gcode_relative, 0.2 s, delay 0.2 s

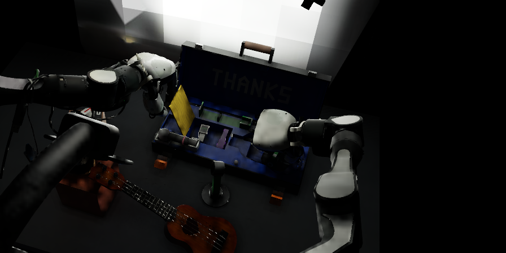R 558 -192 16, -23 7 -97, 27 96 1, 18, tips -48 -94 65, -48 -49 69, -30 -74 2, -42 -74 -12, -52 -71 -29. L 529 76 124, 1 -38 -92, 100 -3 3, 16, tips 12 -90 76, 12 -47 77, 18 -73 14, 36 -72 6, 55 -70 -2. Camera -148 -204 938, 60 20 -77, 31 -95 0

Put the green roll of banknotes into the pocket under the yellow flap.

T1 G91 G1 X-2.0 Y3.1 Z24.9 A-0.4 B0.0 C0.4 S3.7
T2 G91 G1 X0.0 Y0.0 Z0.0 A0.0 B0.0 C0.0 S0.0
